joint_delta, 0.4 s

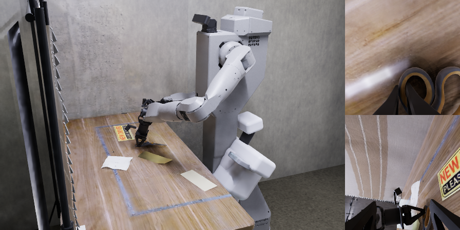R joints 33 -14 -12 116 -92 -26 12, 435 -273 142, 91 41 0, 9 -19 -98, 64. L joints 61 31 -95 -95 116 36 -54, 532 -14 20, 25 -12 -96, -44 -90 0, 9. Camera 957 1766 874, -32 -88 -34, -94 34 0

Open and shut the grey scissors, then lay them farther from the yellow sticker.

R500500500500500500500501 L555526524461521566509491
